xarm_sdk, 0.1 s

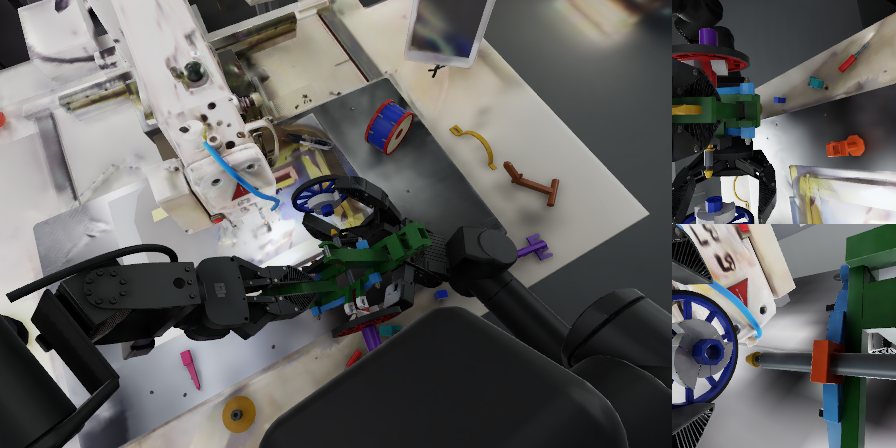R 389 -83 245, 63 62 47, -8 -55 83, 99. L 256 -1 270, -12 -71 -70, 99 -17 0, 16. Camera 137 14 757, 35 -19 -92, -47 -88 0
right.set_servo_cartesian([389.1, -83.2, 244.6, 60.7, -17.1, 143.9])
right.set_gripper_position(781)
left.set_servo_cartesian([256.2, -0.9, 270.4, -179.9, 45.8, 80.5])
left.set_gripper_position(127)

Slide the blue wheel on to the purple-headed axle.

right.set_servo_cartesian([377.0, -78.3, 252.9, 59.5, -16.6, 144.2])
right.set_gripper_position(458)
left.set_servo_cartesian([256.2, -0.9, 270.4, -180.0, 45.8, 80.4])
left.set_gripper_position(0)
